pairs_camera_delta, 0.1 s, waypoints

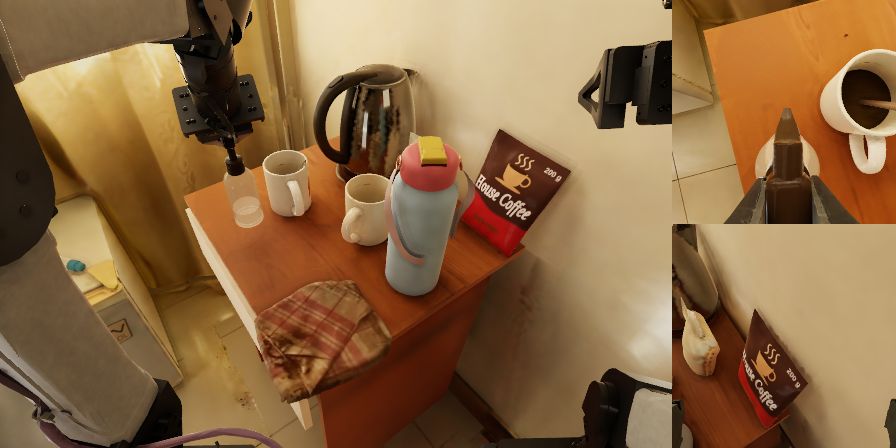R 308 -134 404, 1 -21 98, 100 -4 -2, 90. L -158 -126 572, -13 29 95, 94 -27 21, 15. Camera 510, -3 -72 -69

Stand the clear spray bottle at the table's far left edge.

R: position x=+0 y=+0 z=+0 | L: position x=-24 y=-41 z=+27 rotation rx=-0.9 ry=+3.4 rz=+4.1 grip=-5
